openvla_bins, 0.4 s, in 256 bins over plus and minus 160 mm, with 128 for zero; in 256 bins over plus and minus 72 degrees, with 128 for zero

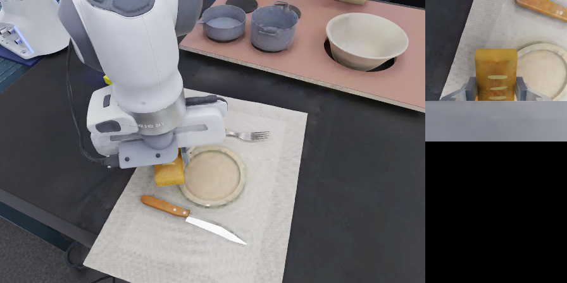R -79 30 493, 2 58 81, 99 -12 6, 48. Camera 481, -2 -58 -81

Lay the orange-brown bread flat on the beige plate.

165 132 130 128 123 122 93
